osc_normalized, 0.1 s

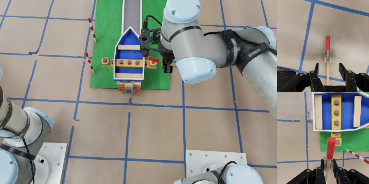R 389 -130 249, 14 -1 -99, 99 0 14, 23. L 228 647 72, 0 0 -100, -97 -23 0, 53. Camera -4 -44 900, 39 1 -92, 5 -100 1

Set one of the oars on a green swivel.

[-0.002, 0.018, -0.005, 0.000, 0.000, 0.000, 1.00, 0.000, 0.000, 0.000, 0.000, 0.000, 0.000, -0.21]
